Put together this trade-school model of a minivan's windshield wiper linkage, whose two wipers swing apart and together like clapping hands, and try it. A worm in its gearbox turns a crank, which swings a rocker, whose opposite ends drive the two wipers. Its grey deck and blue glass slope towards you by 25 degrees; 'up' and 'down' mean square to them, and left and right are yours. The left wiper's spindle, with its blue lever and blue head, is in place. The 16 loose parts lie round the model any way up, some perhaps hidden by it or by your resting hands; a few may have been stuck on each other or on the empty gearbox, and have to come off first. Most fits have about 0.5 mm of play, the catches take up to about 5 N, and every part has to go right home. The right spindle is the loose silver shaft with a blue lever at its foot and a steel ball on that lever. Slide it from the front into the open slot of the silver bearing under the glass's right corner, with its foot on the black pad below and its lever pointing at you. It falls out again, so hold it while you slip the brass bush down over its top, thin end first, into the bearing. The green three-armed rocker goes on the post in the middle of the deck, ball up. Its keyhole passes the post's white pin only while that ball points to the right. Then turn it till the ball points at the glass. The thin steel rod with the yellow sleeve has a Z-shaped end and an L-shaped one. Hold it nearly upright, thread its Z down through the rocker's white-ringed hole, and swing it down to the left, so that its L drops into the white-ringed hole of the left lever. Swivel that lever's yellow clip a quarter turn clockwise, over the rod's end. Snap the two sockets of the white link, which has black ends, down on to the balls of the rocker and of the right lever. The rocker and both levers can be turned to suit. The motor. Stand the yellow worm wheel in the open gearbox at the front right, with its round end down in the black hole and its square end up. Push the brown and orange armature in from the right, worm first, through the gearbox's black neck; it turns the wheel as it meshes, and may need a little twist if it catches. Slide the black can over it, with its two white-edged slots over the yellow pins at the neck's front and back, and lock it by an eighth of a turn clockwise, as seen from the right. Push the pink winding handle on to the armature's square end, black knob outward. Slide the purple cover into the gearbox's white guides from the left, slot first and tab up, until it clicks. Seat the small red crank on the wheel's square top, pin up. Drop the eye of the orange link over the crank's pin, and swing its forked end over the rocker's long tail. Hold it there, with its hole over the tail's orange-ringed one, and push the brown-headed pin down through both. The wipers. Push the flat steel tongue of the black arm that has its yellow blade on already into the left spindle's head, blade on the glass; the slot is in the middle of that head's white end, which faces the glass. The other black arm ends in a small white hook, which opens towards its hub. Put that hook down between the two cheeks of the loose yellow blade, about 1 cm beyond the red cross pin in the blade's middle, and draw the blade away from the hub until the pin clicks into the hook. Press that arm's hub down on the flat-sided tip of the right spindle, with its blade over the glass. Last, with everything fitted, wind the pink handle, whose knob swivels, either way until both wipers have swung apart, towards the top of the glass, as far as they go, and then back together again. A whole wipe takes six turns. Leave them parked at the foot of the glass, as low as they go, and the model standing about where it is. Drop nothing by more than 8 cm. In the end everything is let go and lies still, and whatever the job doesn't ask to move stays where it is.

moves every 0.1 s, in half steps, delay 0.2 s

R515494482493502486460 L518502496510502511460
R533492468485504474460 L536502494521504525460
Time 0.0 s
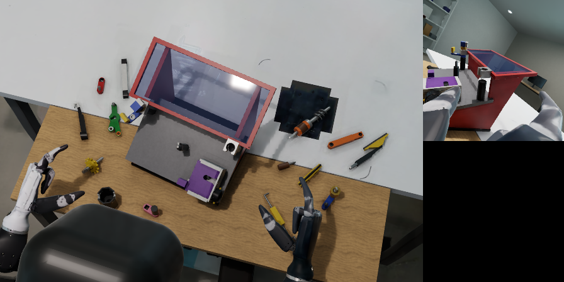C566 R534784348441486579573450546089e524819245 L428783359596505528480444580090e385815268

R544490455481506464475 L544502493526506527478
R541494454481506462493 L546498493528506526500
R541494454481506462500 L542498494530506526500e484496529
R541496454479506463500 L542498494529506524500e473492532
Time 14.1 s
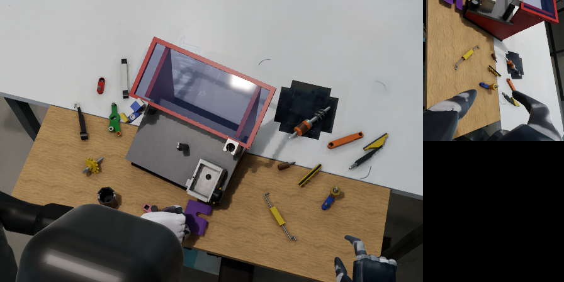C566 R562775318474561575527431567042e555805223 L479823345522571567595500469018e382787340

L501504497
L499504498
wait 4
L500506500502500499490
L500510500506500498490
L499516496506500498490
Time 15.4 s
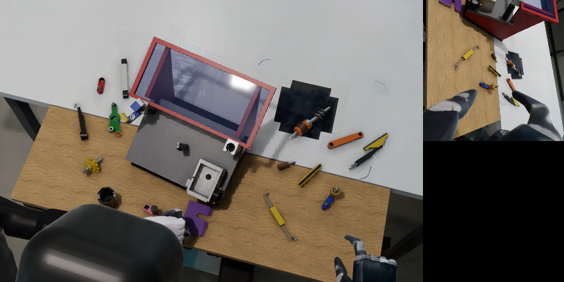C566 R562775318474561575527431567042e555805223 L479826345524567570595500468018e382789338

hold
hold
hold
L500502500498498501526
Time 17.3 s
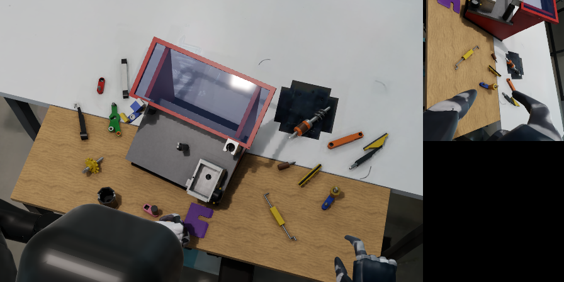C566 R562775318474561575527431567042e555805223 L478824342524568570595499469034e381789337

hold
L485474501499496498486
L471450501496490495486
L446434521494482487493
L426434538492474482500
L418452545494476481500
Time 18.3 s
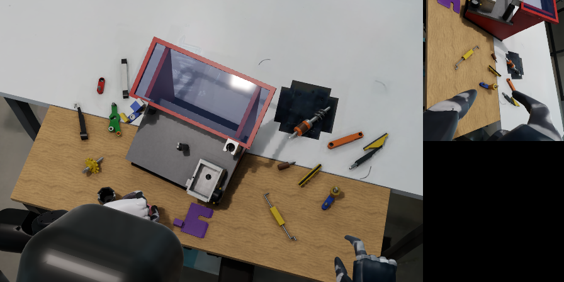C566 R562775318474561575527431567042e555805223 L460808349523571567597481487026e362777330

L441500526494492487500
L422502537492488488500
L446502527496490495500
L446508527496494495500e471486459
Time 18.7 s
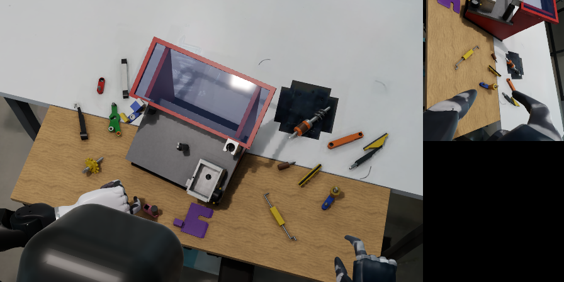C566 R562775318474561575527431567042e555805223 L450807354526571565596472493026e353772322

L443508530494496487500e469486453
L422518539492492488500
L445518523496494495500
L447520524496498495500
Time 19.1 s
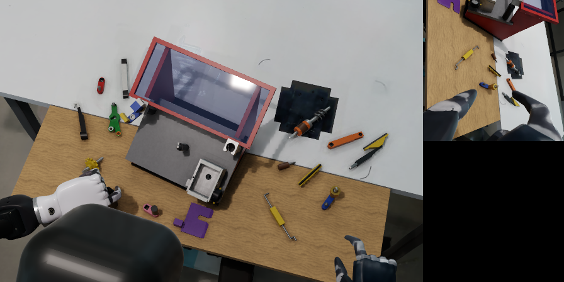C566 R562775318474561575527431567042e555805223 L441807359530572563594465495026e347767316

L445520529494502489500
L433526538493500492500e492500482
L457516523e495508485
L469518519496500495500
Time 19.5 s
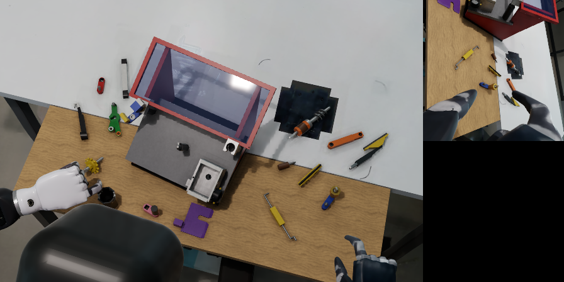C566 R562775318474561575527431567042e555805223 L429811364535572560591459496026e344764313

L476520517496504493500
L472524522496502495500
L479518518496502495500
L489510512
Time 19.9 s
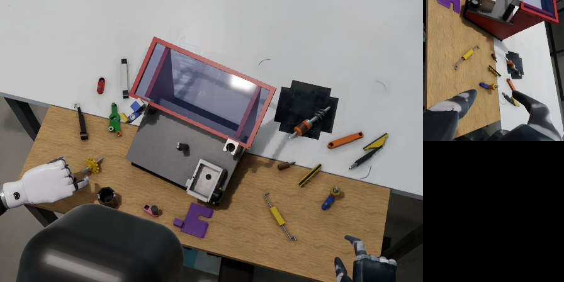C566 R562775318474561575527431567042e555805223 L423815367538573557590456497026e344765312

L499510511
L505510509
L508512510
L508512510
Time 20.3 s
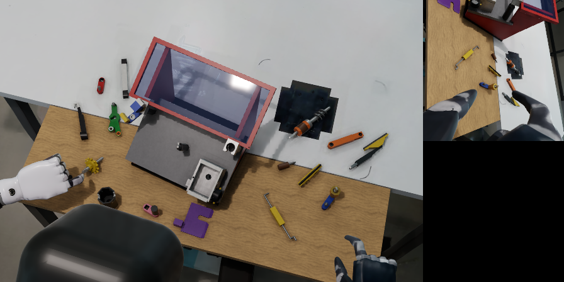C566 R562775318474561575527431567042e555805223 L421817369539573556589455497026e345767312

L507512508
L507512508
L508508504
L504502501
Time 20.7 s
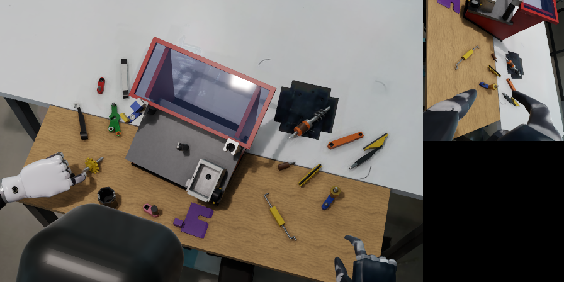C566 R562775318474561575527431567042e555805223 L422819371539573556589455498026e346769313

hold
hold
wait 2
L506508504
L507512508
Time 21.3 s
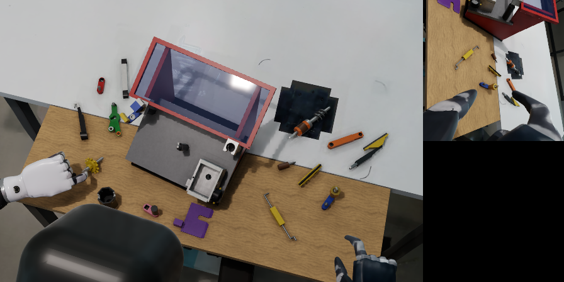C566 R562775318474561575527431567042e555805223 L423819372539573556589454497025e347770314

L510512509499502498500
L510510509
L508510510
L507508508
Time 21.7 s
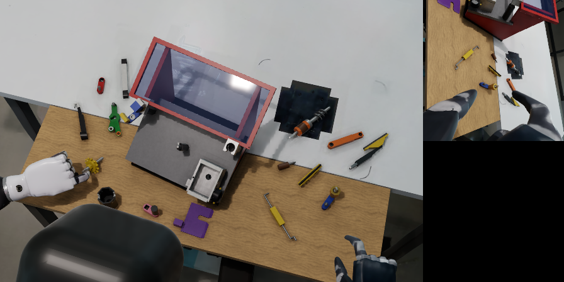C566 R562775318474561575527431567042e555805223 L424822373540573555589454497025e349772315

L507508508
L506508506
L506506504
L504504501500502500486
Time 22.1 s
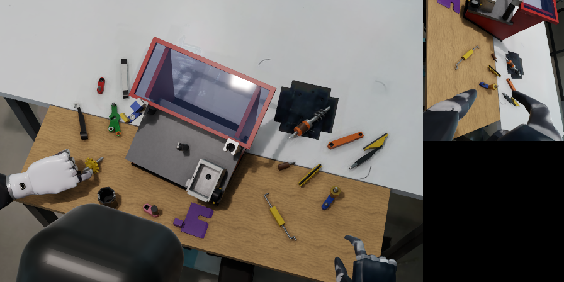C566 R562775318474561575527431567042e555805223 L424823375540573555589454497025e350774316

L502500499500502500486
hold
hold
hold
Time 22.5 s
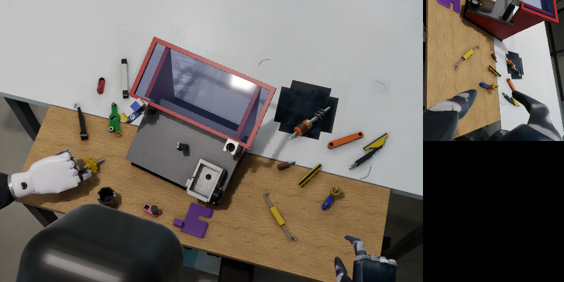C566 R562775318474561575527431567042e555805223 L425824375540573555589454496009e351775317

hold
L500500500500500500493
L500500500500500500493
hold
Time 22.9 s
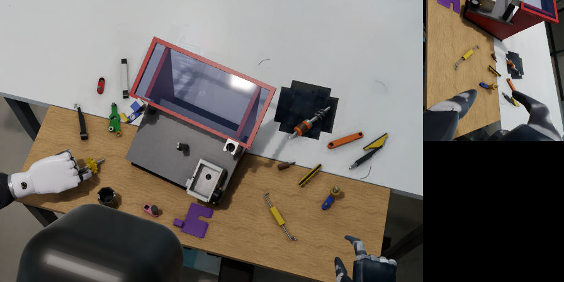C566 R562775318474561575527431567042e555805223 L425823375540573555589454496005e351775317

hold
hold
hold
hold
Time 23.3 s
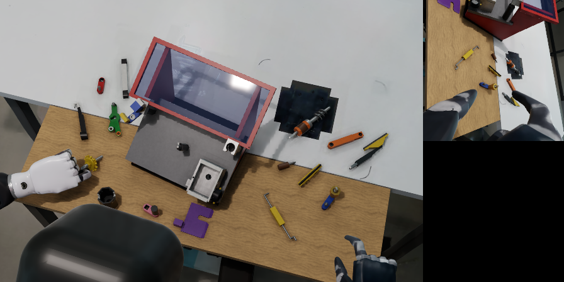C566 R562775318474561575527431567042e555805223 L425823375540573555589454496000e350774317

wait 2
L507470496
L514440491
L541420478493504504500
L560418467487506511500
L584416461487508511500
L590416465487506511500
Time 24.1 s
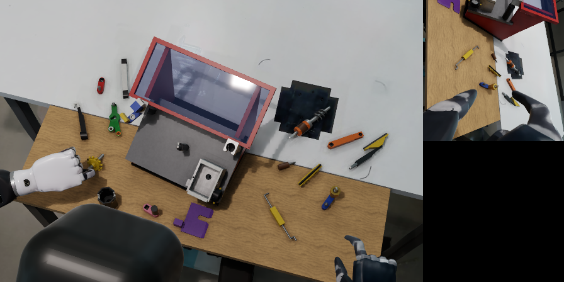C566 R562775318474561575527431567041e555805223 L430815372538578551590457498000e349769318

L596420465487506511500
L601420468487508513500
L596430472489508510500e556490578
L587442477492508509500e562490576
